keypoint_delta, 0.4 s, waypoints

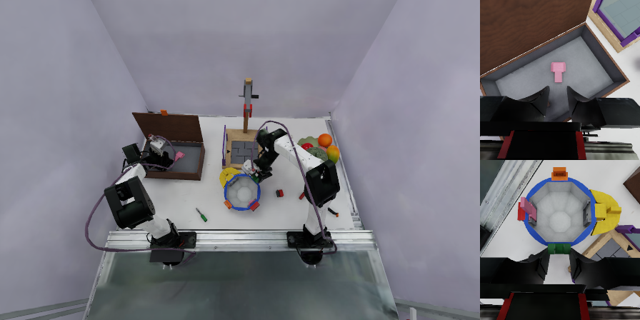R 90 842 390, -48 78 -40, -64 0 77, 44. L -348 873 504, 48 50 72, 84 -1 -55, 41. Camera 973, 1 87 50, 100 -2 0

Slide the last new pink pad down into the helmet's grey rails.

R500500500472500534528500466 L506519513503501498495501503
